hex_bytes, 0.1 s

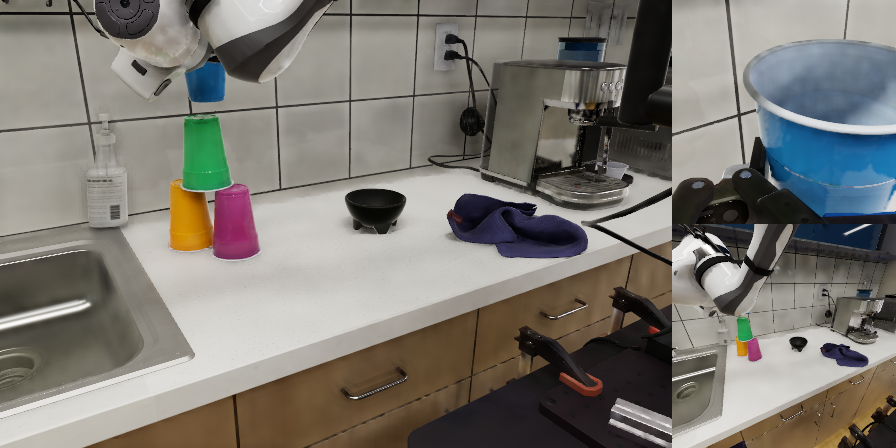R -214 51 906, -2 20 98, 100 -2 2, 75. Camera 385, 0 35 94, 100 0 0

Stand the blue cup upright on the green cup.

80780480080480780622F
